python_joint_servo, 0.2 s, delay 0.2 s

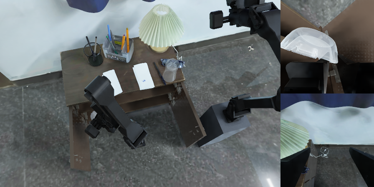R joints 0 70 75 -44 1 -1, 353 -232 283, 77 -2 -64, 0 -100 2, 86. L joints 36 121 8 58 -15 177, 175 411 -106, 29 53 -80, -71 67 18, 10. Camera -165 266 900, 39 -11 -91, -26 -97 1
right.servo_j([-0.003, 1.222, 1.305, -0.776, 0.016, -0.011])
right.gripper.move(0.086)
left.servo_j([0.620, 2.109, 0.134, 1.007, -0.259, 3.094])
left.gripper.move(0.010)

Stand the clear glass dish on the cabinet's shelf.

left.servo_j([0.607, 2.417, 0.317, 1.317, 0.122, 3.106])
left.gripper.move(0.000)
